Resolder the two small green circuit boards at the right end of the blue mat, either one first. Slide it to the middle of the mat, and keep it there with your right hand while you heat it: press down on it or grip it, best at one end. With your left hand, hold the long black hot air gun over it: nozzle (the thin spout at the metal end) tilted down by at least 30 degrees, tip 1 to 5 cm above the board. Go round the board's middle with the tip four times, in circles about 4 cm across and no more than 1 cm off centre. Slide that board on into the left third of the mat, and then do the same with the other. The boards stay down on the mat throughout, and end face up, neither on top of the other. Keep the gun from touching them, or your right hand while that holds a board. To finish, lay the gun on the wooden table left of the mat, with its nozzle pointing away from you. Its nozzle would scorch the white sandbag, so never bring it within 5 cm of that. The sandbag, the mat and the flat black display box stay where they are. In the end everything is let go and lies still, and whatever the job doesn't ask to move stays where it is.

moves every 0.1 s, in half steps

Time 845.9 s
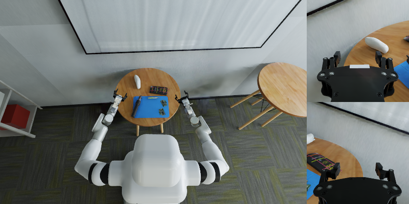C564 R562768404470509595410531468070e604741266 L443767405525516595411466529070e408739266

R485508487494500501500 L511504491493498499500
R471518476486502504500 L523510478485498496500
R448530454477502508500 L541514461474496492500
R430540440471502509500 L550518451465494492500
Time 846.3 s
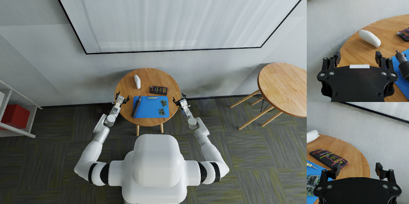C564 R558772400471517594409526468070e604742264 L447770401523527593409472531070e407739263

R416544428467500511500 L562514443462494489494
R414544427464500512500 L565514441462492489494
R413546426464502512495 L567516440461492487493
R414544427467502511495 L567516440461494487500
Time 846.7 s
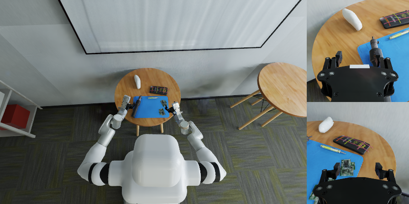C564 R542781386471538588407510465069e600745258 L460775389521552583406488532064e411742261

R421552433474500510495 L558534449466494489500
R428554440479500507500 L551550459472494491500
R451552456486500504500 L528556474482496495500
R466542469495500503500 L513552490492500497500
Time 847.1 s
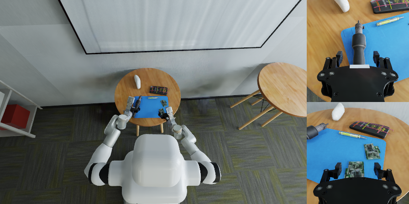C564 R528792375469549581407500464064e593748254 L469784381522566572404500529062e419746261

R489526485 L502534495
R494514492 L503514497
L504502498
L504502498
L504502498
L504502498
hold
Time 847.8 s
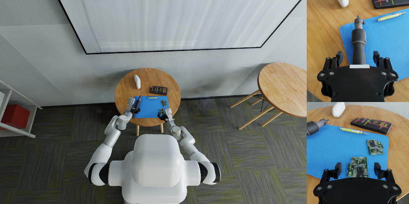C564 R527794373469550581406500465064e592749254 L469787380522567571404500529062e419746261

hold
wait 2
R498510501 L502510504
R499522503 L502520510
R499522503 L503532512500500500491
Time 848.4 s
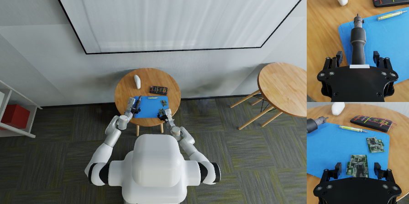C564 R527797373470550581406500465064e592749254 L470790381522567571404500529060e420746261

R501516502 L501538513501500502491
R498512501 L501536506498500501490
R498514501 L501528502498500501494
R497510499 L499512503500500500465
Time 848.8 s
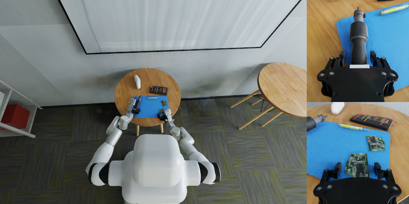C564 R527799374469549582406500465064e591749254 L470796382522567571404500529045e421746263

R501508497 L501504502500500500467
R500508496 L499498503500500500478
R501508497 L498498501500500500487
R501508497 L498498501500500500487
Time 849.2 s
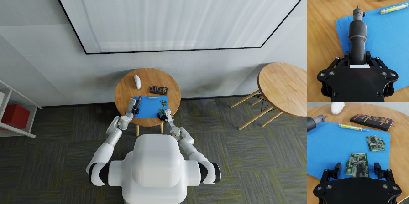C564 R527799374469549582406500465064e591749254 L470796382522567571405500530031e421746263

R501508497 L498498501500500500487
R501508497
R501508497
R501508497
R501508497
R500508496
R500508496
R501508497
R500508496
R500508496
R501508497
R500508496
R500508496
R501508497
R500506496 L500486500
R500504496 L499472498
R500504496497500499490 L497452499
R501504497497500499490 L497444497
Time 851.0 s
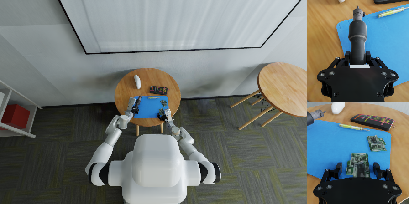C564 R526799374469549581406500465061e591749254 L470792381522568570405500530031e420746263

R503504497499500498486 L497448499
R506504499499500498490 L497460499
R506506499499500498475 L496478502
R509506500499500498479 L498492501
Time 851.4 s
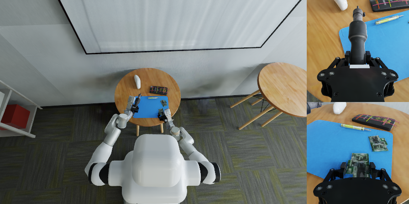C564 R525799374468549581407499464046e591749254 L470784381522567570405500530031e419746262

R509504500499502498484
R509504500499502498484
R509504500499502498484
R507500501495502498490
R507494501492502497490
R505494502
